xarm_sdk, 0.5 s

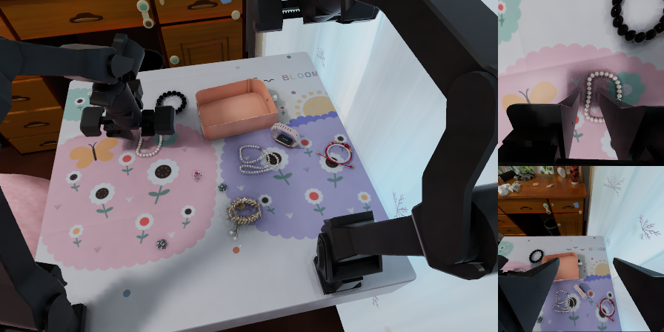R 358 -232 281, 75 0 -66, -1 -100 -1, 83. L 379 113 16, 20 3 -98, -12 -99 -5, 28. Camera -112 -52 563, 55 -11 -83, -19 -98 0
right.set_servo_cartesian([358.1, -231.7, 281.3, -179.5, -48.8, -0.7])
right.set_gripper_position(820)
left.set_servo_cartesian([378.6, 112.7, 16.5, -177.0, -11.3, -7.5])
left.set_gripper_position(274)

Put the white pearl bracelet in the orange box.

left.set_servo_cartesian([379.4, 112.1, 14.3, -177.0, -11.4, -7.6])
left.set_gripper_position(267)
